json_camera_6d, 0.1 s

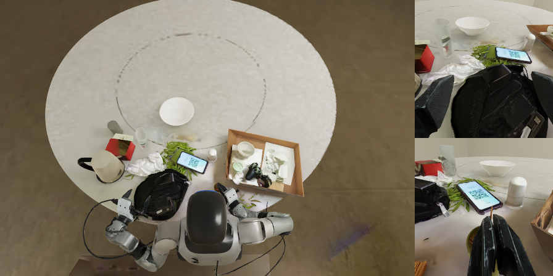R 53 223 1089, -58 -67 47, 81 -51 27, 1. L -284 239 967, 34 -68 65, 94 28 -20, 82. Camera 1140, 0 -48 -88
{"right": {"position": [0.053, 0.223, 1.089], "rotation": [-0.057, -0.536, -0.842, 0.813, -0.514, 0.272], "gripper": 0.001}, "left": {"position": [-0.284, 0.239, 0.967], "rotation": [0.048, -0.675, -0.736, 0.938, 0.285, -0.200], "gripper": 0.082}}

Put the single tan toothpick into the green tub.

{"right": {"position": [0.052, 0.224, 1.090], "rotation": [-0.058, -0.535, -0.843, 0.813, -0.516, 0.272], "gripper": 0.018}, "left": {"position": [-0.285, 0.238, 0.967], "rotation": [0.049, -0.674, -0.737, 0.938, 0.285, -0.198], "gripper": 0.082}}
